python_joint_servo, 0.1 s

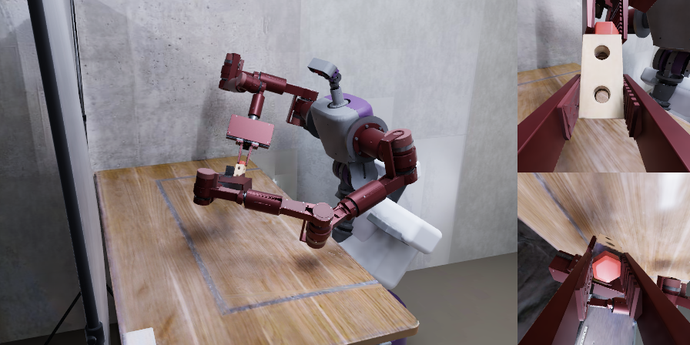R joints 35 77 10 -100 83 70 -160, 439 52 224, 41 48 -77, -90 36 -25, 23. L joints -2 77 -31 -49 -147 100 81, 468 86 181, -63 -77 -10, -78 63 1, 29. Camera 967 1679 804, -32 -88 -34, -94 34 0
right.servo_j([0.603, 1.349, 0.170, -1.739, 1.454, 1.224, -2.798])
right.gripper.move(0.023)
left.servo_j([-0.027, 1.346, -0.536, -0.861, -2.560, 1.748, 1.418])
left.gripper.move(0.029)

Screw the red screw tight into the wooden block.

right.servo_j([0.596, 1.354, 0.170, -1.732, 1.453, 1.224, -2.756])
right.gripper.move(0.000)
left.servo_j([-0.027, 1.346, -0.538, -0.867, -2.559, 1.743, 1.412])
left.gripper.move(0.000)
